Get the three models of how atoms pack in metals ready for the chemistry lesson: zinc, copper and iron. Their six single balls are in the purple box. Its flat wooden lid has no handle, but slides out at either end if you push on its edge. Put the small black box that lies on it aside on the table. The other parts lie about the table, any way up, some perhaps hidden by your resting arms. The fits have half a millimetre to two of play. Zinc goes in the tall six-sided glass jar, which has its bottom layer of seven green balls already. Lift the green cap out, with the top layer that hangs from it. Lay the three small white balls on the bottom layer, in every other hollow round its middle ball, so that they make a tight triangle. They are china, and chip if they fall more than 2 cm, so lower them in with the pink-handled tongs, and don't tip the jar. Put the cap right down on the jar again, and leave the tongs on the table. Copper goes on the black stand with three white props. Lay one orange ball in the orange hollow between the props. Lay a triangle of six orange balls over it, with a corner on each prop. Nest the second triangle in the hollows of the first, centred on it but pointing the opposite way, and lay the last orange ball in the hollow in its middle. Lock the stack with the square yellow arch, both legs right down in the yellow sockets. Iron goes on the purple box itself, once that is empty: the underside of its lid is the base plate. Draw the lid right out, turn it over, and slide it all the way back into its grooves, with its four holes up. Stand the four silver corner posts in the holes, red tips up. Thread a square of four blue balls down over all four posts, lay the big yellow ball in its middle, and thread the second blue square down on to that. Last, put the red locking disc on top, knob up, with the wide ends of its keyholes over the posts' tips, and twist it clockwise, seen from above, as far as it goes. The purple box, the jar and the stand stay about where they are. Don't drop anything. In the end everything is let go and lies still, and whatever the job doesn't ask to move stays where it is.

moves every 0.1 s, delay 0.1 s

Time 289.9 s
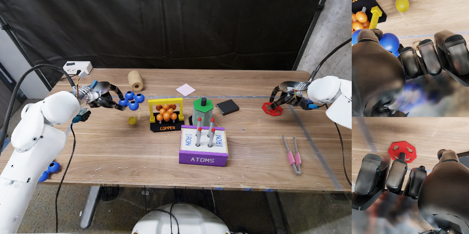C547 R601634394477597510449496414037e619570267 L450619377549586517465501594035e414597246

R514502520497501493500 L513495497500508500490
R520507523496502490500 L520494495500511500490
R524508527495502490500 L522493495501512500490
R514503519497501494500 L513496498501508500490
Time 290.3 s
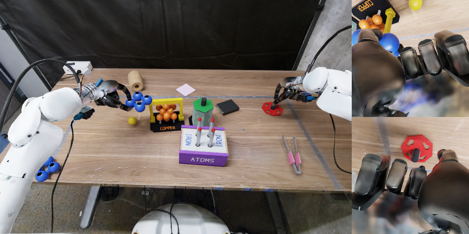C547 R609637402489599505447498415037e615570277 L458616375551586511479500598035e412595248

R513509517497502494500 L516497496500509500490e491494509
R516519518496502492500 L524495494500513501490
R514520515496501493500 L523494494500513501490
R507509508498501497500 L524493495500513500490
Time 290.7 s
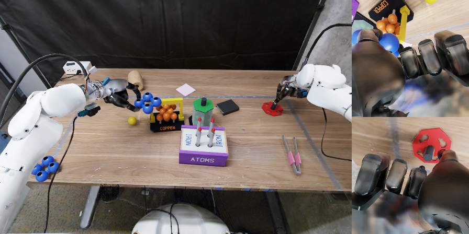C547 R614643408499600500445499416037e610569286 L467614373552586503494500600035e409593252

R502501504 L529492494501516500490
L522494496501512500490
L521493497501512501490
L528493494500515500490
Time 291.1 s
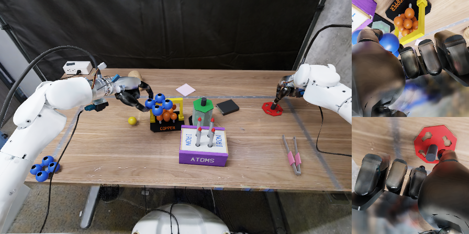C547 R615643409499600500445499417037e608569288 L478612369551585491516500599035e408592259

L524493496501512500490
L522493498501511500490
L528493494500515500490
L523494496500512500490
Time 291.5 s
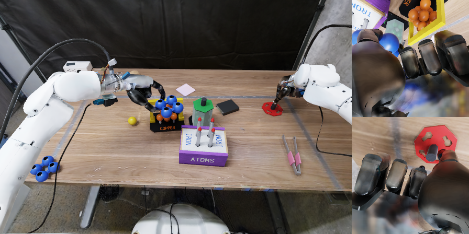C547 R615643409499600500445499417037e608569288 L487610366549585483532501595035e409590266

L524492498501512500490
L531492494501515499490
L526493496501512499490
L525493498501512499490
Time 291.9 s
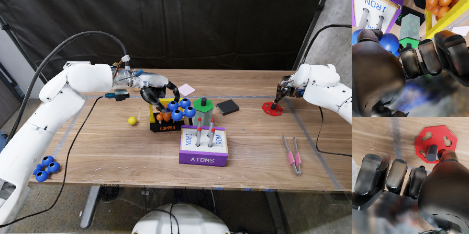C547 R615643409499600500445499417037e608569288 L497608363546585475548500588035e412588276

L531493495501515500490
L526493496501512500490
L524492497501511499490
L523495497500511499490
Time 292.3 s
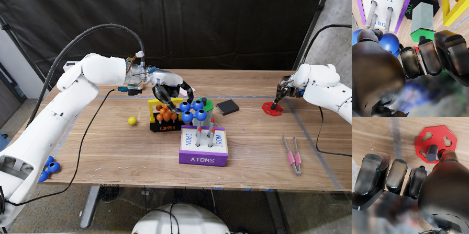C547 R615643409499600500445499417037e608569288 L507607361540586467564500577035e417585285

L524496496500511499490
L519495498501508499490e509491518
L514499499500506500490e507493514
L510503499500505500490
